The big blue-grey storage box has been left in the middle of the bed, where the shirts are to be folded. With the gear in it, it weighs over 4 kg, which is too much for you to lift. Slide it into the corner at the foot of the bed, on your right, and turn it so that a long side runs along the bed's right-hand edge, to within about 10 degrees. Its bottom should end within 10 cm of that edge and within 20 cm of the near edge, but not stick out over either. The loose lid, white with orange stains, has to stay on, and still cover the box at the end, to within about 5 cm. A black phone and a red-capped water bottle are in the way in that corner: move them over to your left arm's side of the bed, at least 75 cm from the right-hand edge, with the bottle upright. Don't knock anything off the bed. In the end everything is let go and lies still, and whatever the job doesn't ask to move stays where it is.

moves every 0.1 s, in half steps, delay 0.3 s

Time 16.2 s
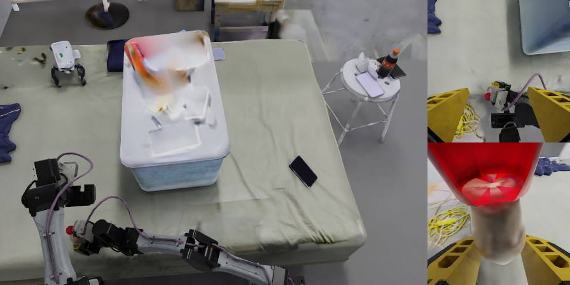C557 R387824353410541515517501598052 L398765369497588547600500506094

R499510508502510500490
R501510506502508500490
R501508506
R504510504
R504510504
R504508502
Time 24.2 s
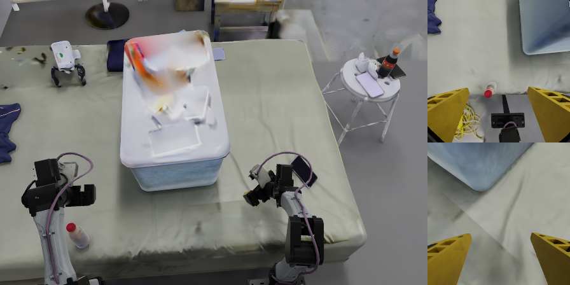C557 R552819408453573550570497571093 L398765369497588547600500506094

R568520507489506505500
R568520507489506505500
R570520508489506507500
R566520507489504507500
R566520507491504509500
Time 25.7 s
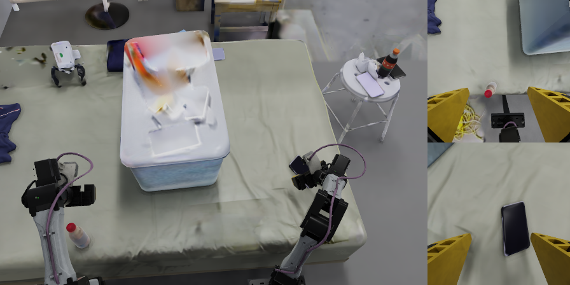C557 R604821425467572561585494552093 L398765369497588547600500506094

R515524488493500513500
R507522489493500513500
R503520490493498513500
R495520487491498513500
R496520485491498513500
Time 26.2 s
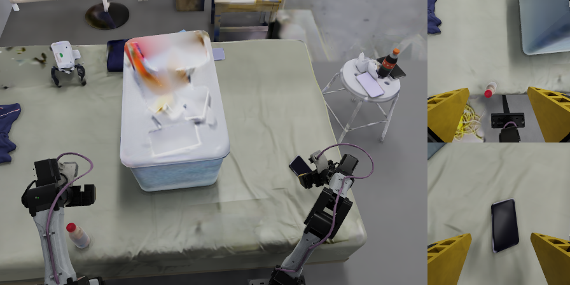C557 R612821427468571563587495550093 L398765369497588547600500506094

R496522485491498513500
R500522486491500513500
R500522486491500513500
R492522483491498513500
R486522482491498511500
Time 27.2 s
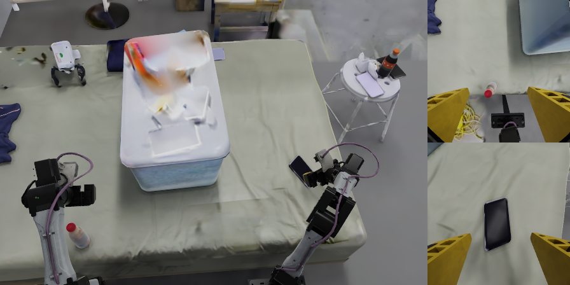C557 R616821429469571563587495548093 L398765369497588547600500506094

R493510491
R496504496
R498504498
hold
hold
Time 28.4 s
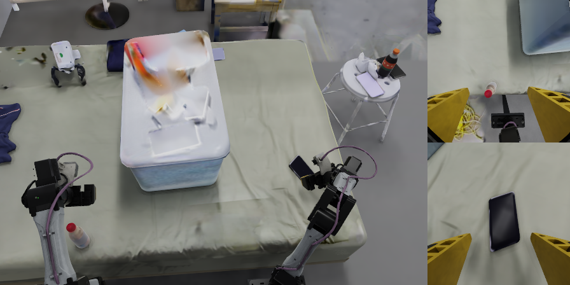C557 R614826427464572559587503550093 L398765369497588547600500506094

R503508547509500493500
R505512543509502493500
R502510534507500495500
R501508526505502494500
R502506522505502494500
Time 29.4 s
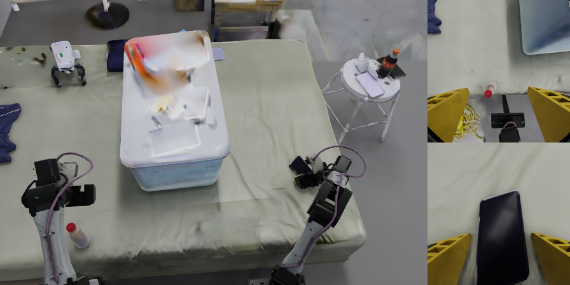C557 R611839435461571559585503552093 L398765369497588547600500506094

R495524506496502498460
R496524504494502497460
R496522500494502497460
R494522499492502499460
R494522499492502499460
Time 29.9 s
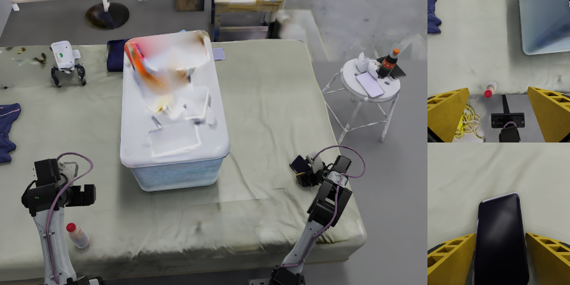C557 R612840437462569561585500553074 L398765369497588547600500506094

R494522499492502499460
R496522500492502499490
R494522497492502499490
R494522495492502499490
R494522495492502499490
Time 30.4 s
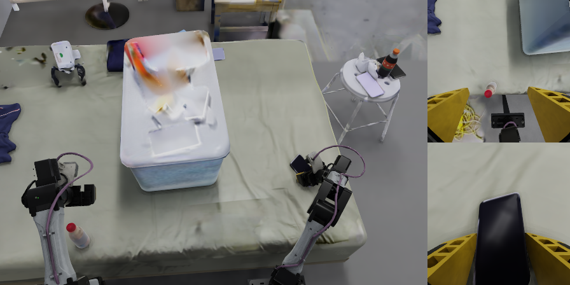C557 R612840438462569561585500553073 L398765369497588547600500506094

R494522495492502499490
R494522495492502499490
R494522495492502499490
R494522495492502499490
R494492495494502499490
R494462495498500500490
R494444495
R471428485500496500490
R449416472502494498490
R433406465504492498490
R425404466510490497490
R431404472517490496490
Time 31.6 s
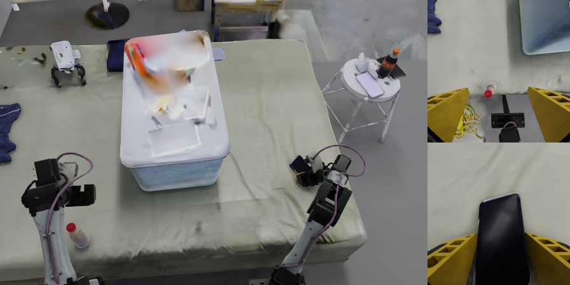C557 R611839437461570560585502553073 L398765369497588547600500506094

R433412473519490494490
R432422475519490494490
R434428479521490492490
R434432479521488492490
R434434479523488494490
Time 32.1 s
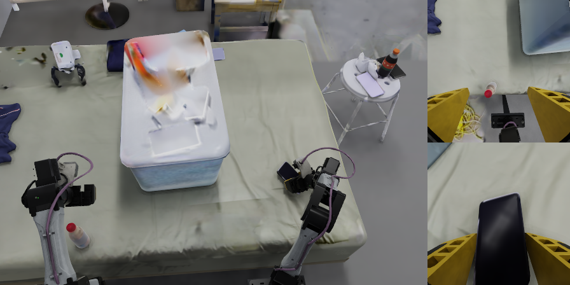C557 R595834425456573552581508558073 L398765369497588547600500506094

R434438479523488494490
R434440477523490494490
R432442477523490494490
R432444479525488497490
R434446481525488497490
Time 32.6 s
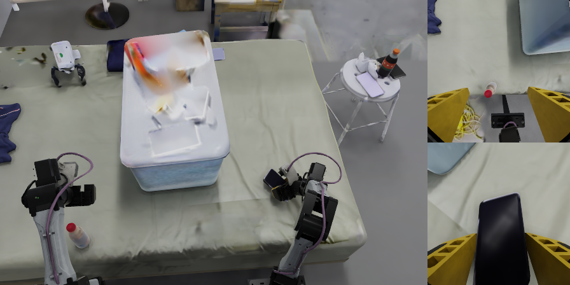C557 R578832414451574547576509565073 L398765369497588547600500506094

R434448481525488497490
R432450481522488498490
R430450480522488498490
R429452482522488498490
R427454482524488501490
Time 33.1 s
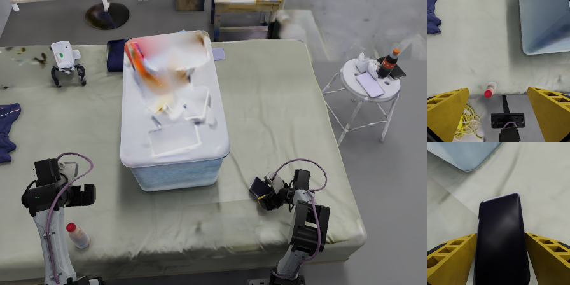C557 R563831404447574543569508572073 L398765369497588547600500506094

R427454482524488501490
R425454486522488502490 L499502506502502500500
R425454490522488502490 L501502512504504500500
R422454492524488503490 L500504518506506501500
R422456492524490505490 L501510542512512499500
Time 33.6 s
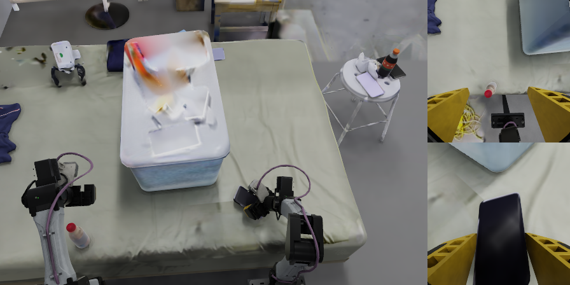C557 R547830394443574537561507579073 L398765369497588547600500506094

R418454495522490504490 L503516565518520498500
R418454499521490506490 L505518583525526497500
R415452507523492507490 L506518593528528497500
R413452509523494509490 L506514597533530495500
R410452510523494509490 L504510597535530496500
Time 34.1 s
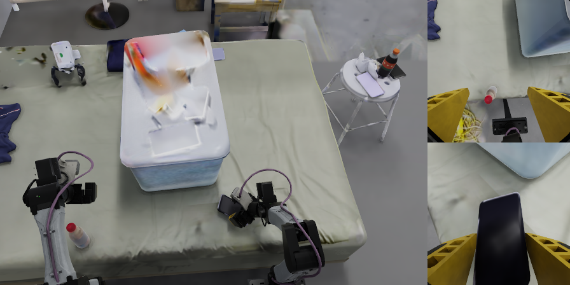C557 R533831386441575530552507585073 L398766372499587550600500502094

R408452514521496510490 L506508597535530496500
R405454520521498510490 L508508597537530496500
R402450528521500512490 L510510596537530496500
R396442535523502515490 L508510591537530494500
R391438539524504517490 L508508589537530492500
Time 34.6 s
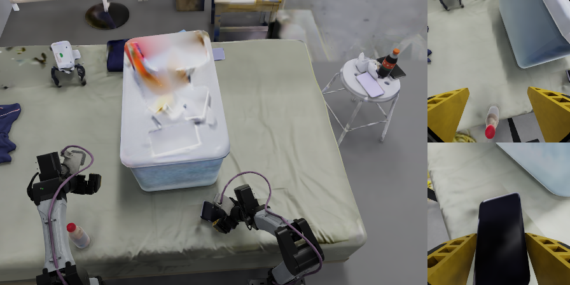C557 R516831379439575524543506590073 L399771387510579561599498486094

R389438536524504517490 L511508588537530492500
R390438534522506518490 L513508584537530492500
R388436534522508518490 L516508580537532490500
R387434536522508520490 L516508578537530490500
R384434536522510520490 L516510574536530488500
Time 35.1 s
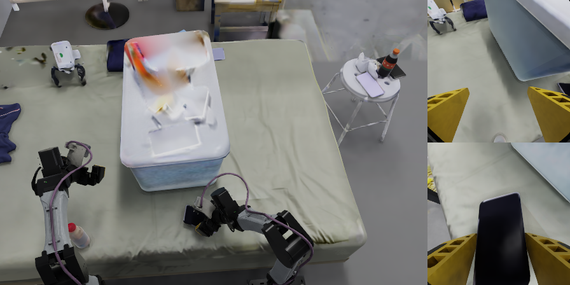C557 R498833376440577521538505592073 L401776404525566571595497469094

R384434534520512520490 L519512570536530488500
R382432532520512520490 L519512566536532488500
R382430530520514522490 L519512562536532486500
R384432528518514522490 L520512558534532486500
R387434526516516520490 L520514554534532486500
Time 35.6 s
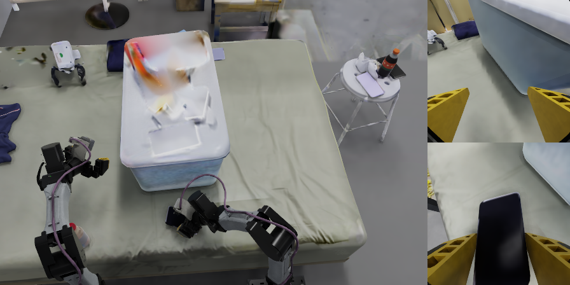C557 R480833375441578522538503592073 L403782417541551576589496455094

R387434526516518520490 L523516549532532483500
R387434522514518518490 L525514545530532483500
R389434520514520518490 L528514543530532481500
R389436518512522517490 L530512539528534481500
R391436518512522517490 L532510538528536481500
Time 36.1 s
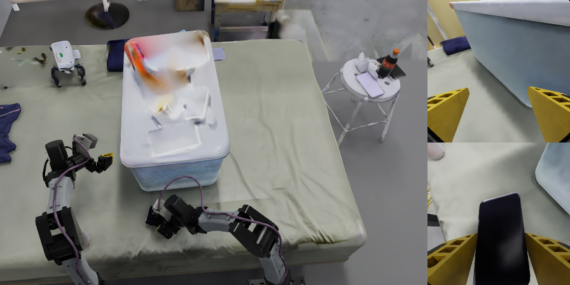C557 R461833374442577527542500591073 L406788428557535574580497440094

R394438517512524517490 L532506538528536483500
R396444517512524517490 L539504532528538483500
R398450515512526517490 L545508527526540485500
R400454515510526517490 L546514521522540484500
R406466514510528517490 L544518519520538486500
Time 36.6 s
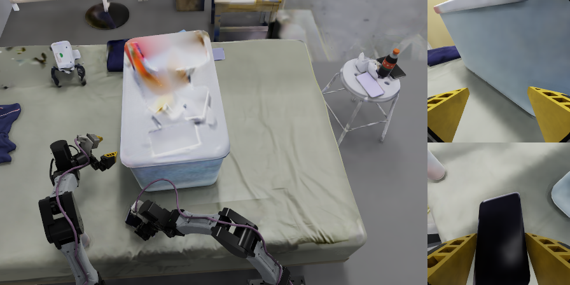C557 R442833373444576532549499587073 L410796436572519567569495428094

R416470513510526517490 L539518514517536488500
R428472514510524515490 L535514510515532490500
R438468515510522515490 L530510505513528491500
R458458518510518515490 L522502500511520495500
R472468517509514513490 L515496496506514497500
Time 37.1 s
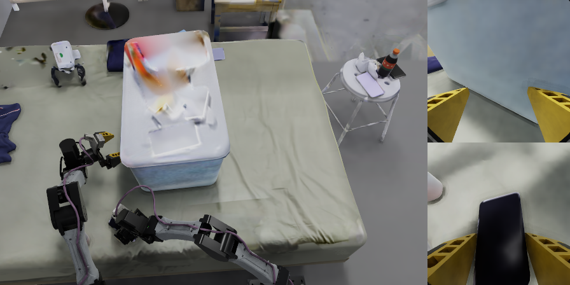C557 R425839371447576539557498582073 L416802442585506553553496415094

R480474516509512511490 L509494495504510498500
R476482516509510511490 L506498499504506498500
R478486516509510509490 L504502500
R482484514509508509490 L504506500
R487488513507508507490 L504508500
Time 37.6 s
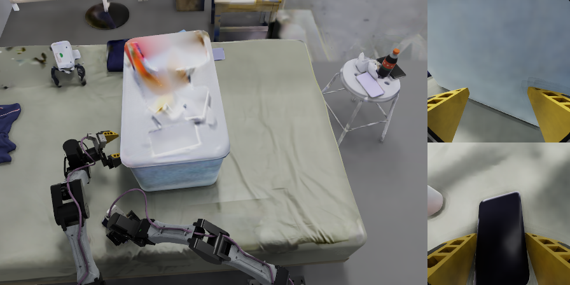C557 R419840371448574543562498578073 L419802442589501545545498411094

R491494511507506507490 L504506500
R491500513507506507490
R493506511508506505490
R493506511508506505490
R495504512508506505490
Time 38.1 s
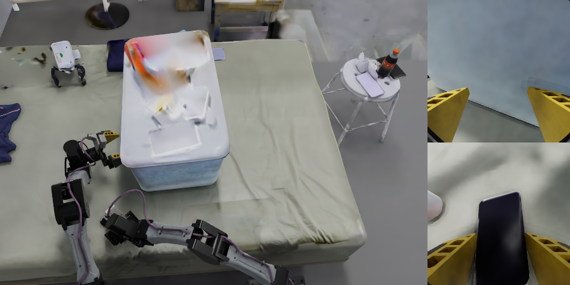C557 R418840372448573545564499577073 L420803442590500544544499410094

R495504510506504503490
R497504510506504503490
R497504510506504503490
R497504510506504503490
R497504510506504503490
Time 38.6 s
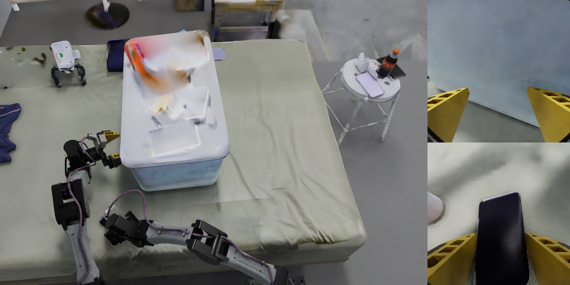C557 R417840372447572545564499577073 L420803442590500544544499410094

R499504508506504501490
R503504506
R504504504
R506504505
R506504505
R506504505500502498522
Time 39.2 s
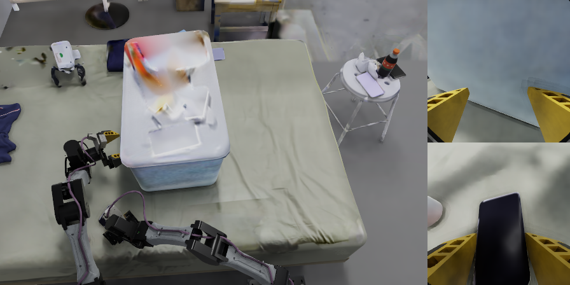C557 R416840372446570547565499576073 L420803442590500544544499410094

R506504505500502498522
R504504502500500498520
R504506496
R504506496
R503506494
